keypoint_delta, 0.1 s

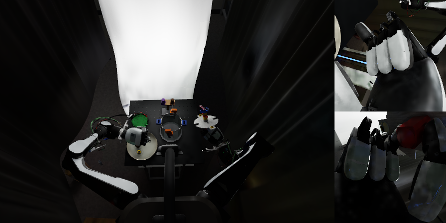R 236 942 522, -27 -83 48, 21 -54 -82, 26, tips 39 97 69, 43 48 76, 23 76 1, 39 72 -12, 53 71 -25. L -119 1027 485, 36 93 3, 84 -31 -45, 33, tips 33 -103 77, 36 -47 83, 15 -76 10, 30 -76 -4, 44 -76 -15. Camera 1157, 1 84 54, 100 -1 0

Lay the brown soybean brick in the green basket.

R480497485574499511564524555t500500500i500500500m500500500r500500500 L491542505465520507456500526t500500500i500500500m500500500r500500500
